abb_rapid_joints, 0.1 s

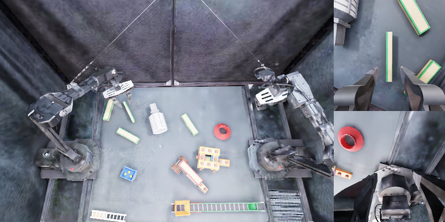R joints -71 -29 27 1 91 0, 192 -397 232, 0 0 -100, 34 -94 0, 55. L joints 61 11 16 -14 71 -52, 276 254 90, -24 -12 -96, -46 89 0, 40. Camera -188 18 1056, 40 2 -92, 0 -100 -2
T_ROB_R: MoveAbsJ [-70.7,-29.4,27.2,0.6,91.4,0.3], vmax, fine, tool0;
T_ROB_R: g_MoveTo 54.7;
T_ROB_L: MoveAbsJ [60.7,11.3,16.5,-13.6,71.2,-52.0], vmax, fine, tool0;
T_ROB_L: g_MoveTo 39.7;

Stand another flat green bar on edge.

T_ROB_R: MoveAbsJ [-70.5,-29.3,26.8,0.6,91.6,0.4], vmax, fine, tool0;
T_ROB_R: g_MoveTo 56.0;
T_ROB_L: MoveAbsJ [60.0,12.8,19.9,-14.0,66.5,-51.5], vmax, fine, tool0;
T_ROB_L: g_MoveTo 40.6;
